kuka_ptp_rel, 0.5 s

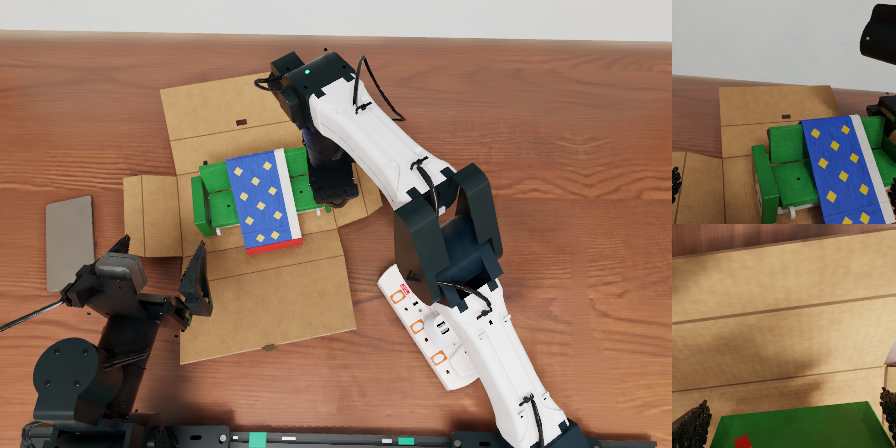R joints 36 148 138 -81 4 117, 415 16 56, 0 -8 -100, -98 -18 1, 86. L joints -1 1 2 -8 8 -6, 239 229 190, 99 -13 -11, -12 -99 9, 103. Camera 43 1 750, 39 1 -92, 2 -100 -1

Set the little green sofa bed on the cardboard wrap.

R: PTP_REL {A1 -0.22, A2 -0.83, A3 -2.31, A4 3.04, A5 -0.39, A6 -0.22}
R: GRIP(45.1)
